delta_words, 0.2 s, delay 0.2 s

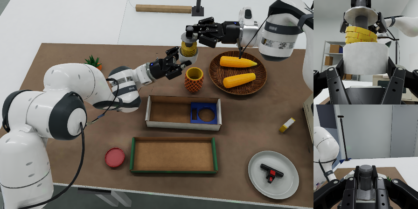R 78 559 636, -100 -7 5, 4 5 100, 25. L 82 665 623, 86 -51 0, -3 -4 -100, 70. Camera 949, -5 85 52, 100 6 0

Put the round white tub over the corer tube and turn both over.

R right 2 near 4 tipaway 2 close 25 L right 5 up 1 away 4 tipaway 2 cw 1 tipright 1 close 40
